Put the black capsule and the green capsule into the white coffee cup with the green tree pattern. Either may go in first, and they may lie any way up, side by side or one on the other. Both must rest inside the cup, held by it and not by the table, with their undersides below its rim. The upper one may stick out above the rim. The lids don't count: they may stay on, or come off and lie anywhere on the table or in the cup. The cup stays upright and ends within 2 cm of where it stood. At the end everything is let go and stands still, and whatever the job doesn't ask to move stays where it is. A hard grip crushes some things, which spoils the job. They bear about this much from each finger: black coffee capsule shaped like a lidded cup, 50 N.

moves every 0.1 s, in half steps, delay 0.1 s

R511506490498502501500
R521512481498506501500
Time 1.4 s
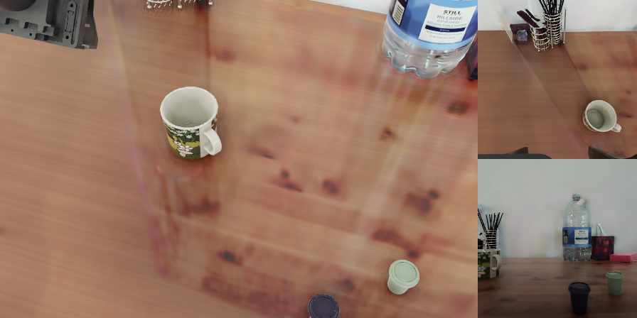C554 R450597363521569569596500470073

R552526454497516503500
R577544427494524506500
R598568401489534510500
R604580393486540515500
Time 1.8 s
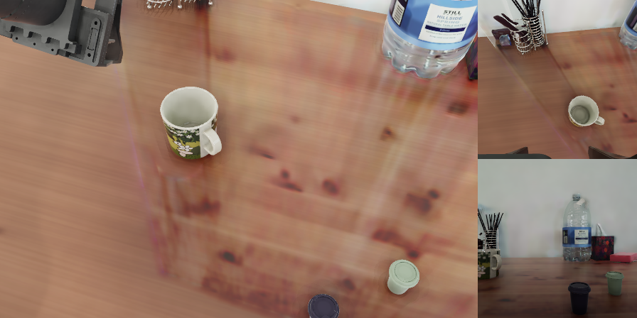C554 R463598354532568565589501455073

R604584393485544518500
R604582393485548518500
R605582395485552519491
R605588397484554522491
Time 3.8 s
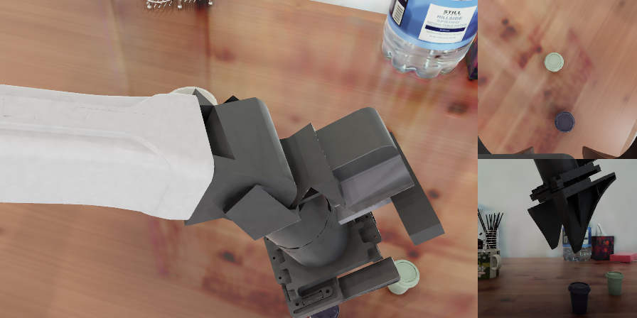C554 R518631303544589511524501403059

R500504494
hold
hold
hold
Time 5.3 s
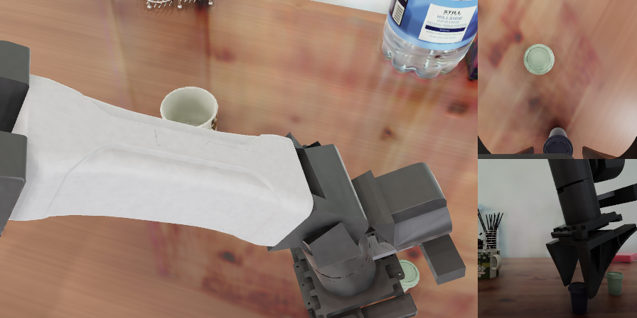C554 R523646302532595507521500402059

hold
hold
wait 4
R498504501
hold
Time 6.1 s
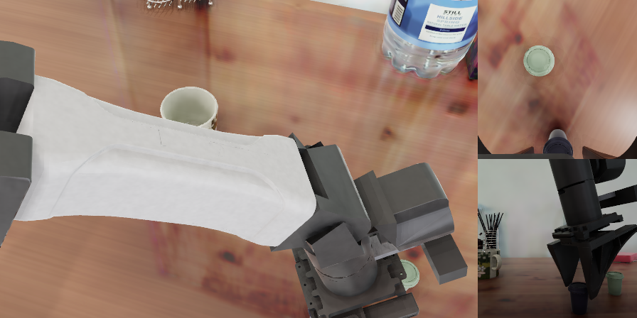C554 R524646302531595507522500402059

hold
hold
hold
hold
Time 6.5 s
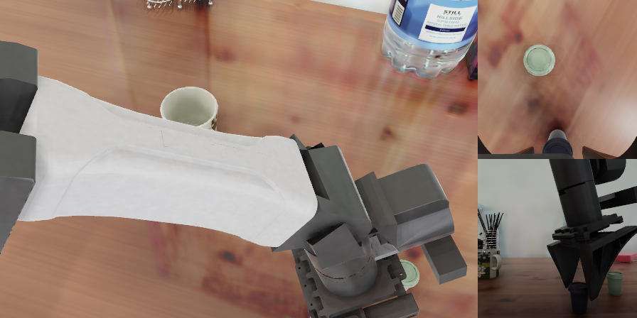C554 R524647302531595507522500403059

R498500501500500500493
R498498501500500500493
R498498501501500502487
R498498501501500502487
R498498501500500500487
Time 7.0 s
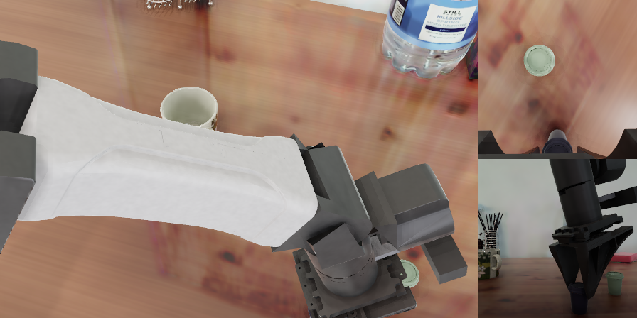C554 R524646302531595507522500403034

R496500501501500502488
R494488502501500497493
R494476502503500495489
R482442523506496486493
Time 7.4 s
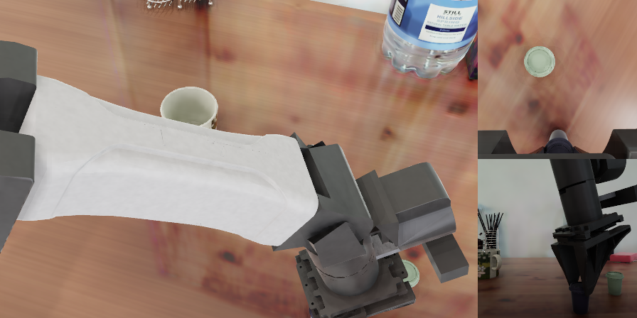C554 R524646302531595507522500403033

R470410543508490479493
R444388579510474474493
R426384610513460475490
R410408626513448481490
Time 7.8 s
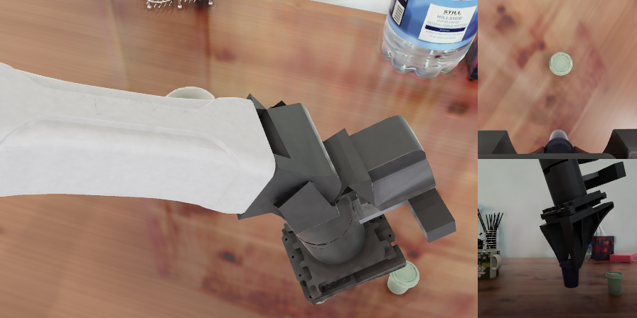C554 R519632312542590514533499406033

R400436625510440491490
R393458625505436496490
R389466624504434499490
R390470626504436499490
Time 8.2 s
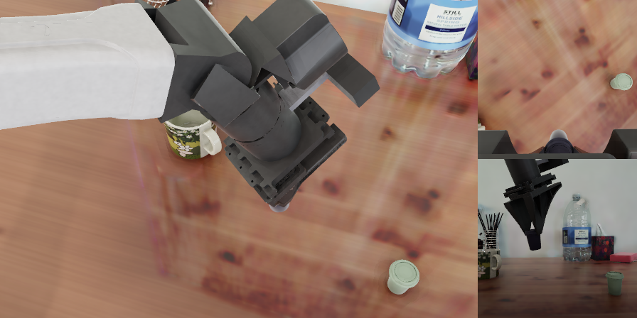C554 R505623334539587530562499422033

R394464627506438498490
R403464628506452498490
R414466631508462498490
R429488613504480501490
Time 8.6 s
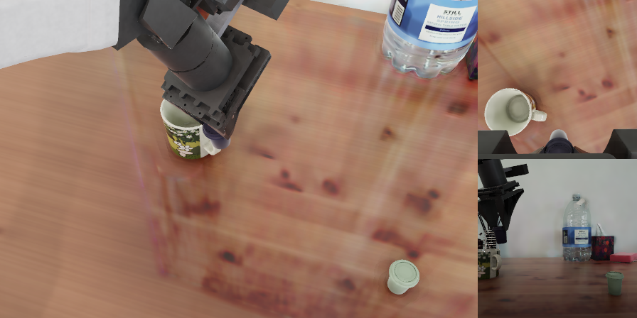C554 R489619356529586542583498445033

R443514590497494505490
R463524556496506508490
R482518535495510504490
R496504514498512501490
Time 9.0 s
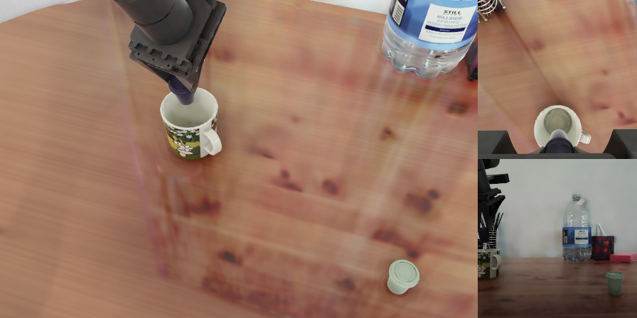C554 R479622370523588543588501452033

R504496505499512498490
R506494500501510497490
R504494499502508499490
R502494499502508499490
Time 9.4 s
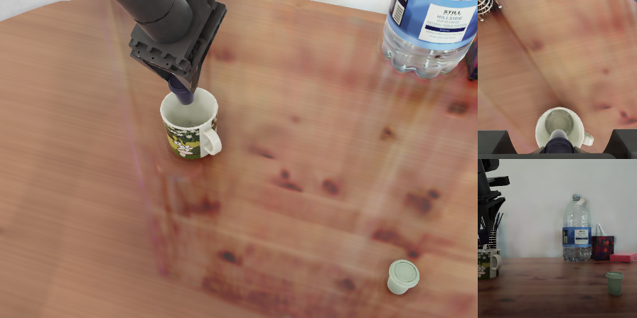C554 R480622370524588542587500450033

R502496499502506499490
R502494499
R502494499
R502496499
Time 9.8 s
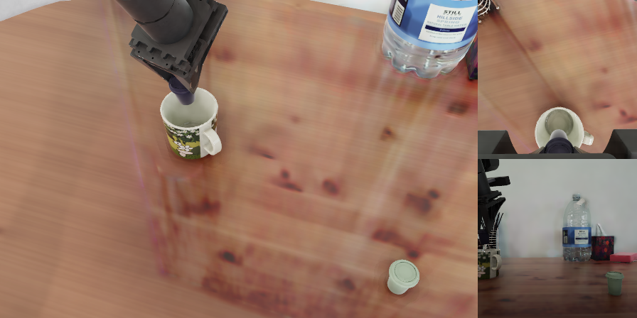C554 R480622370525588541585500448033

R502496499
R500496500
R500496500
R500496500
R500496500
R503506503498500501490
R506518506496500501490
R508544510489500506490
R511572513484500509490
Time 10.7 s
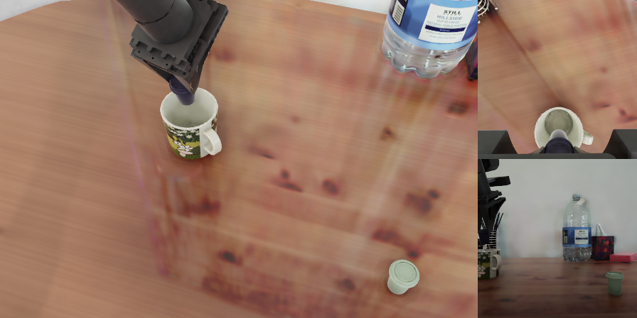C554 R481623370525588541585500447033

R508588512481500512490
R504592505479500513490
R503572503484500509490
R504556505488500508490
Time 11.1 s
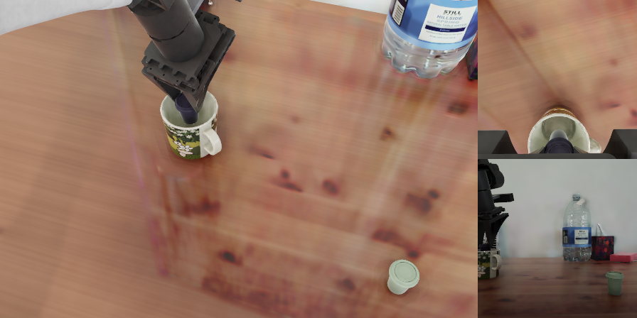C554 R481635371519593531585500447033

R504538507491500505490
R504530507495500504490
R501524504
R501520502
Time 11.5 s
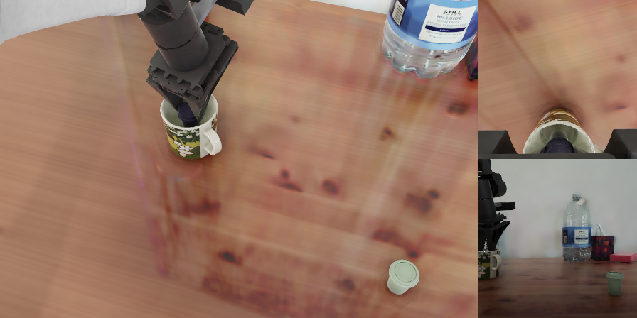C554 R482638371518594530585500447033

R501520502
R501520502
R501520502
R501520502
R501518502
R501510502
